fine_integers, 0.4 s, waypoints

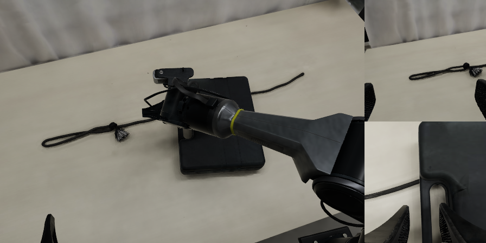R 395 -36 102, 46 -8 -88, -15 -99 1, 29. L 179 292 194, 97 -4 -24, -6 -99 -9, 100. Camera 80 27 656, 45 -10 -89, -22 -98 0
39469,-3565,10172,29901,-2257,7478,2890,17871,29162,19404,-24393,1581,-19172,9960

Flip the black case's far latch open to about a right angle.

39514,-3553,4288,29816,-2111,7500,2820,17871,29161,19405,-24393,1580,-19173,9960
